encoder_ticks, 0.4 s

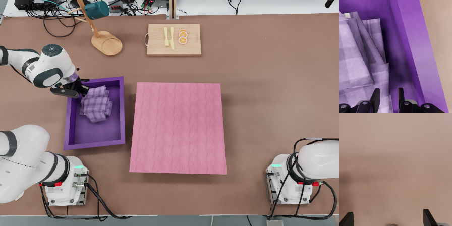R joints 1 -1 -5 -87 -1 76 -3, 496 -562 507, -16 -1 -99, -2 -100 1, 89. L joints -110 -25 113 -148 54 143 146, 400 514 46, -6 9 -99, 18 98 8, 27. Camera -87 23 1038, 35 1 -94, -1 -100 -1
2060,2032,1988,1061,2036,2918,2017,89,795,1760,3336,358,2661,3675,3713,27

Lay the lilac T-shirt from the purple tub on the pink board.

2060,2032,1988,1061,2036,2918,2017,89,787,1715,3349,378,2677,3656,3695,27
